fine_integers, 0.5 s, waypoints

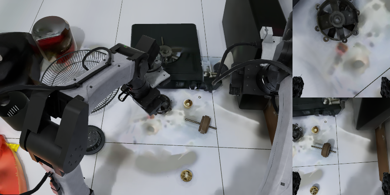R 279 -222 307, 48 0 -88, -1 -100 -1, 94. L 333 36 106, 16 -18 -97, -64 -77 4, 87. Camera -96 -17 779, 55 7 -83, 12 -99 0
27943,-22202,30741,-30407,120,-7742,9400,33306,3591,10579,28366,-10130,3167,8654

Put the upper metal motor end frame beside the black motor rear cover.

27938,-22198,30746,-30405,118,-7743,9400,37436,374,9614,29660,-7124,3833,9347
